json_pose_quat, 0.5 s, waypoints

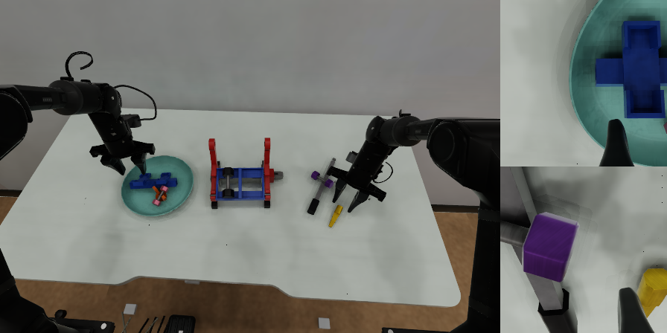R 348 -238 32, -36 21 -91, -51 -86 0, 35. L 383 316 96, -10 -1 -99, 12 -99 0, 47. Camera 10 -9 658, 58 3 -82, 6 -100 0
{"right": {"position": [0.348, -0.238, 0.032], "rotation": [0.058, -0.942, 0.258, 0.205], "gripper": 0.035}, "left": {"position": [0.383, 0.316, 0.096], "rotation": [0.001, 0.997, 0.059, -0.051], "gripper": 0.047}}

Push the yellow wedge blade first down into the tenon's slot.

{"right": {"position": [0.341, -0.233, 0.017], "rotation": [0.055, -0.944, 0.254, 0.204], "gripper": 0.036}, "left": {"rotation": [0.002, 0.997, 0.059, -0.051]}}
